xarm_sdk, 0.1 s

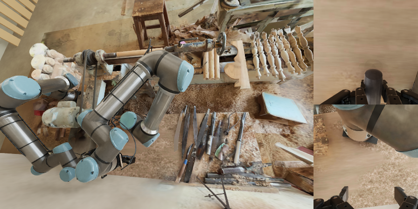R -194 -463 211, 1 0 -100, 23 -97 0, 87. L -264 -198 30, 34 13 -93, -39 92 -1, 31. Camera 8 -715 900, 20 27 -94, 36 -92 -18
right.set_servo_cartesian([-194.1, -462.7, 211.2, 179.8, -0.3, 13.1])
right.set_gripper_position(843)
left.set_servo_cartesian([-264.3, -197.9, 30.2, -179.5, 21.5, -157.1])
left.set_gripper_position(303)

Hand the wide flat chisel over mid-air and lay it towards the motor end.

right.set_servo_cartesian([-185.3, -481.4, 214.2, 179.8, -0.3, 15.3])
right.set_gripper_position(847)
left.set_servo_cartesian([-262.1, -196.3, 23.9, -179.6, 21.9, -157.1])
left.set_gripper_position(48)
